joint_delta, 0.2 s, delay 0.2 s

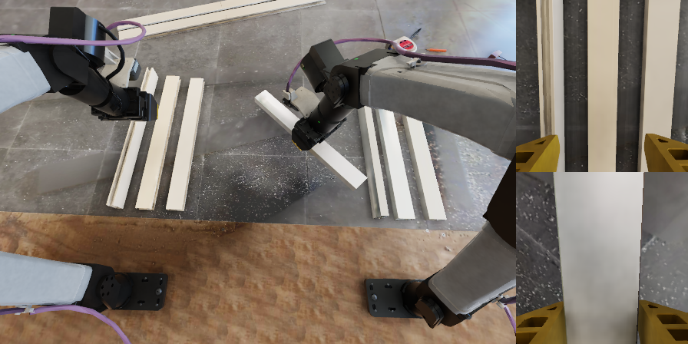R joints 28 115 82 -46 -5 -13, 357 -103 72, 12 17 -98, 67 -74 -4, 40. L joints -1 98 72 -45 0 -1, 381 301 132, 33 -1 -94, 0 -100 1, 53. Camera 67 6 578, 36 2 -93, 2 -100 -2

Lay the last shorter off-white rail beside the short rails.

R449408373560566741484 L500500500500500500499
